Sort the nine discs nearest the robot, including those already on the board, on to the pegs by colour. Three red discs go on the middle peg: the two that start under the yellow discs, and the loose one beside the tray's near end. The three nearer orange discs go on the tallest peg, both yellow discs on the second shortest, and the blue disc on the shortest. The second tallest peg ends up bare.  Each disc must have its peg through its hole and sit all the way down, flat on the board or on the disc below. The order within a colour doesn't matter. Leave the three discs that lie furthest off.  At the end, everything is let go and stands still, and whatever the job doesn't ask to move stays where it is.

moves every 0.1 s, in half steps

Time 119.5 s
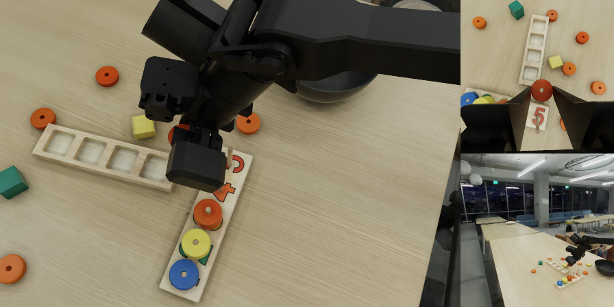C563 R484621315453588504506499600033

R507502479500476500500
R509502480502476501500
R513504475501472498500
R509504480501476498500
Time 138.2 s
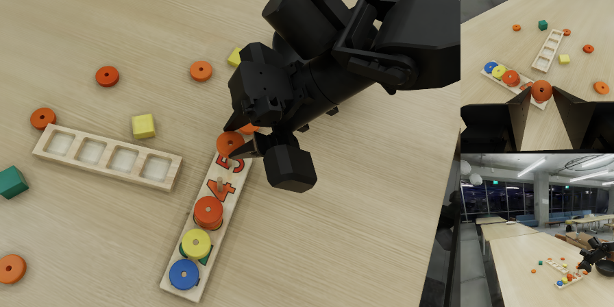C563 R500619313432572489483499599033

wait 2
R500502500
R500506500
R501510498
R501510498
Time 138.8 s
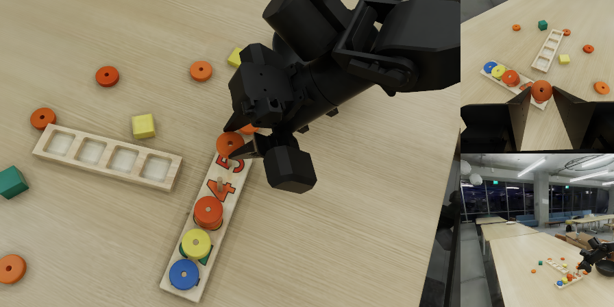C563 R500620313431572489483499599033

R500512500
R500510500
R500510500
R500512500
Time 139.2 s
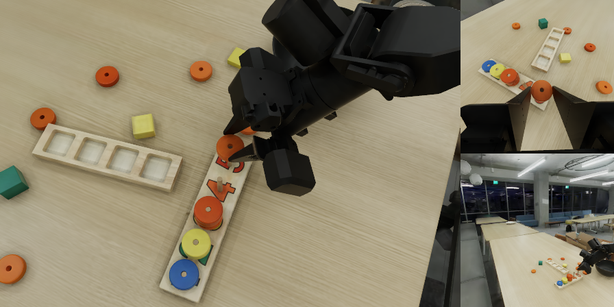C563 R500621313431572489483499599033

R500512500
R502510501
R502508501
R502510501
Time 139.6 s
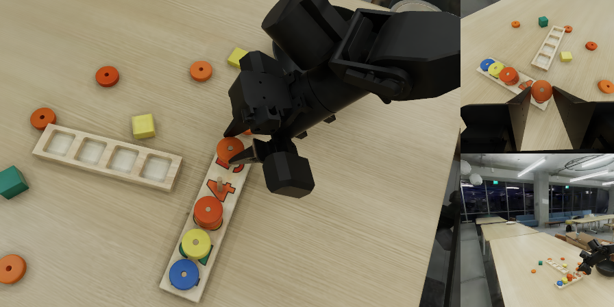C563 R500623313432572489483499599033

R500510500
R500512500
R501510498
R501510498
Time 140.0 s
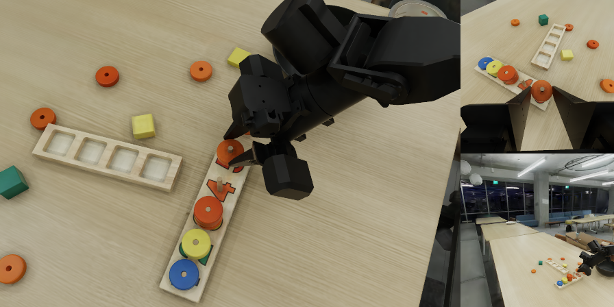C563 R500625313431572489483499599033

R500510500
R500512500
R500510500
R500508500
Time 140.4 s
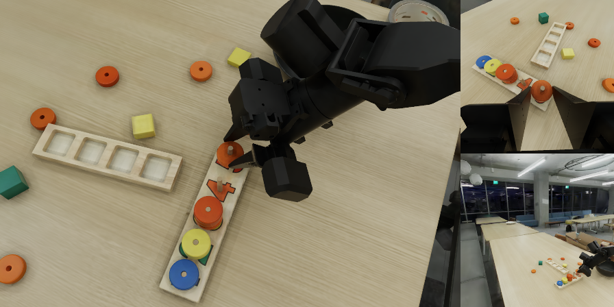C563 R500626313431572489483499599033

R500510500
R500510500
R502512501
R503512499
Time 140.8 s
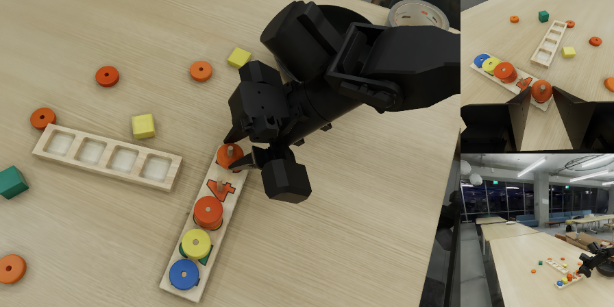C563 R500628313431572489483499599033

R502510501
R500508500
R500512500
R500512500
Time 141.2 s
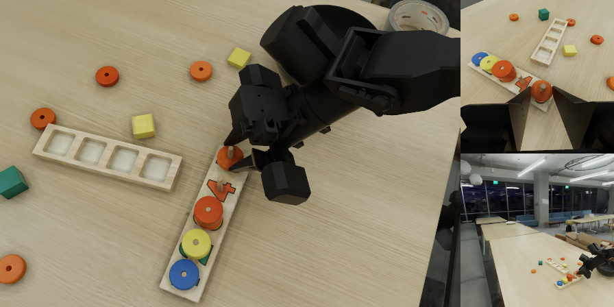C563 R500629313431572489483499599033

R500512500
R503508499
R502508501
R500510500
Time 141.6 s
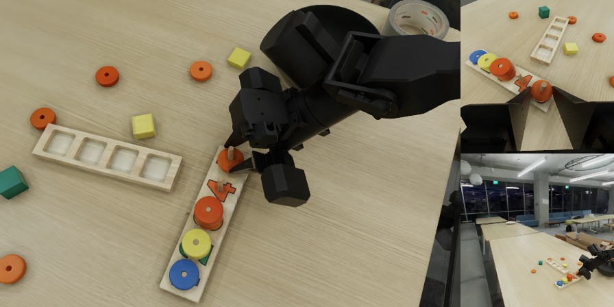C563 R500631313431572489483499599033

R500510500
R500512500
R500508500
R502506501500498500515
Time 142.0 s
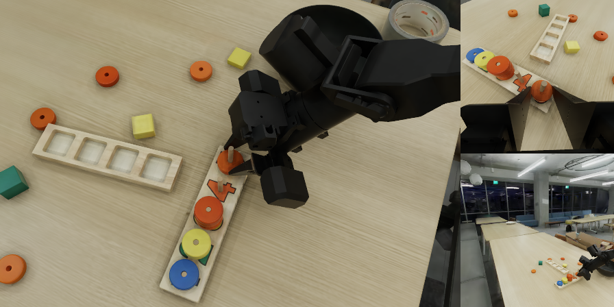C563 R500632313431572489483499599033

R503504499500498500515
R500502500500500500510
hold
hold
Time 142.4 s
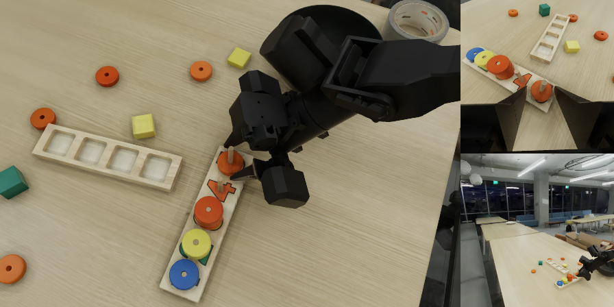C563 R500633313431572489483499598048

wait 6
R501482498
R501464498
R500452500
R502452501
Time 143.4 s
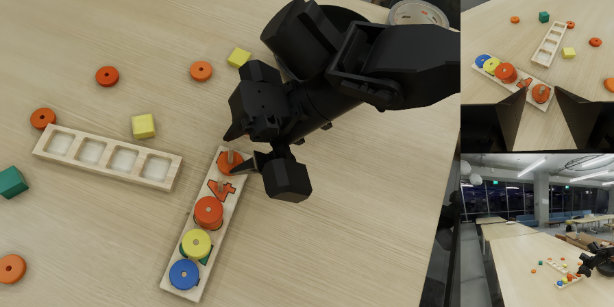C563 R500626313431572489482499598048

R501452498
R500452500
R498462504
R499472508
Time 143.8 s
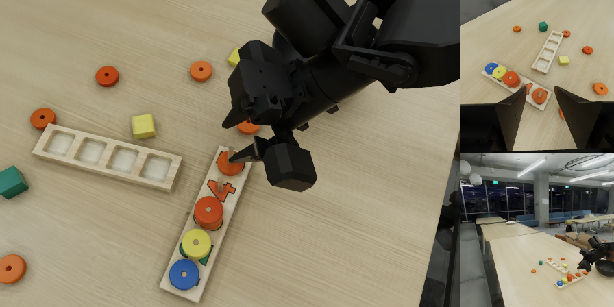C563 R500618313431572489483499598048

R498486516
R493494521501504498500
R492502525499508497500
R493506527500512496500
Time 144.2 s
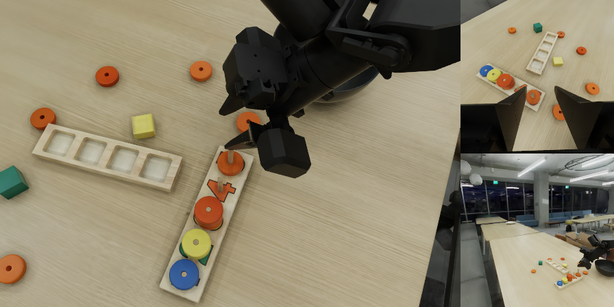C563 R498617317432573491486499599048

R493510527500512496500
R496506520501508498500
R493506521501508498500
R492508525499510497500
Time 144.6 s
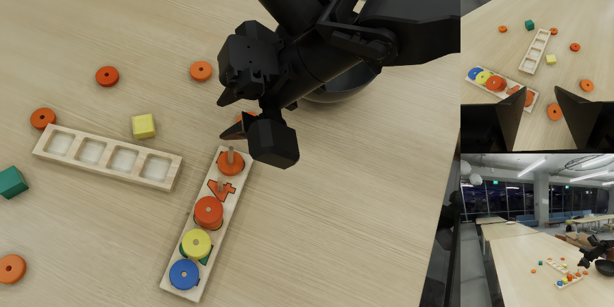C563 R497618322433574496492499600048

R492510529499512497500
R495508528499512497500
R493508527500512496500
R491506527502512496500
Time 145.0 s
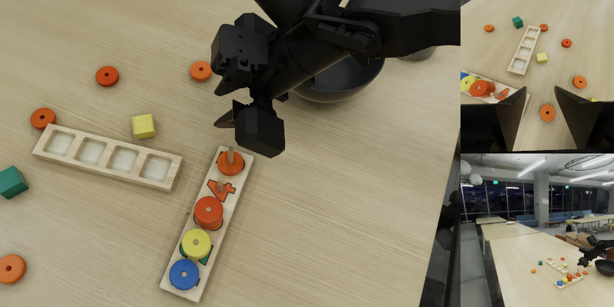C563 R495620328435576501500499600048

R493506521501508498500
R495508522499508497500
R494506526499510497500
R492508529500512496500
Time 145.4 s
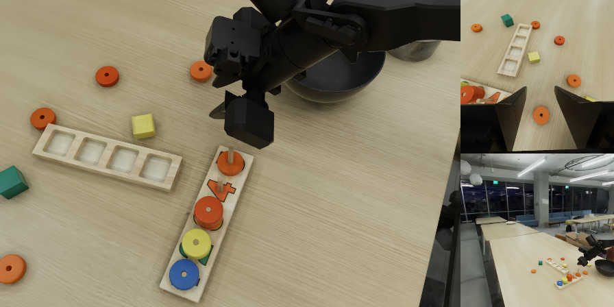C563 R494622332436577505507499600048

R491508527499512497500
R492508529499512497500
R493510527499512497500
R493506521499508497500
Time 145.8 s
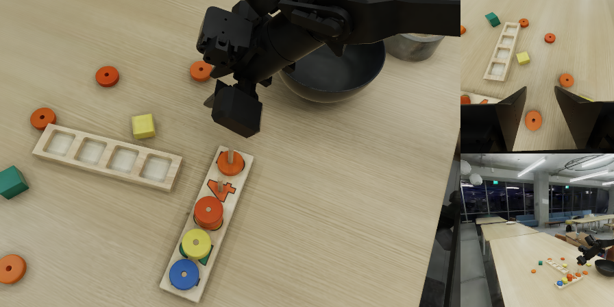C563 R493624338439578510514499599048

R494506519499508497500
R494506524499510497500
R493508527500512496500
R493508527500512496500
